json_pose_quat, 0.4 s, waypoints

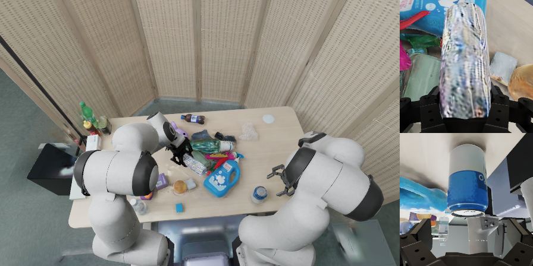R 264 -349 142, -27 79 -54, -95 -32 1, 85. L 425 72 111, -32 -46 -83, -78 62 -4, 45. Camera -85 -1 1151, 55 0 -83, -2 -100 -2
{"right": {"position": [0.264, -0.349, 0.142], "rotation": [0.275, -0.713, 0.514, 0.390], "gripper": 0.085}, "left": {"position": [0.425, 0.072, 0.111], "rotation": [0.252, 0.410, -0.865, 0.144], "gripper": 0.045}}

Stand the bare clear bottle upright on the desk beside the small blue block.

{"right": {"position": [0.265, -0.349, 0.142], "rotation": [0.278, -0.713, 0.513, 0.389]}, "left": {"position": [0.418, 0.082, 0.118], "rotation": [0.255, 0.418, -0.863, 0.120], "gripper": 0.005}}
